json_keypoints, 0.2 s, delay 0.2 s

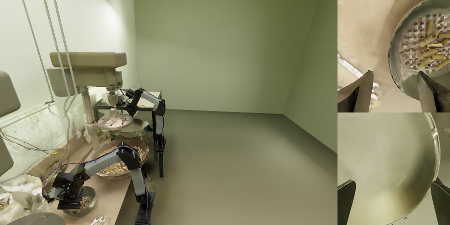R 277 -362 313, 48 1 -88, 3 -100 0, 87. L 360 435 118, 46 10 -88, 43 -90 12, 52. Camera -208 964 926, 10 -91 -39, -99 -10 0
{"right": {"points": [219.5, -363.1, 418.1, 275.4, -308.5, 312.4, 278.0, -415.5, 312.7]}, "left": {"points": [305.4, 422.7, 224.3, 375.8, 402.9, 122.6, 344.9, 467.5, 114.2]}}

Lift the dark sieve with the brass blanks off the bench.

{"left": {"points": [305.9, 424.9, 221.2, 376.3, 406.3, 119.3, 344.1, 470.1, 110.8]}}
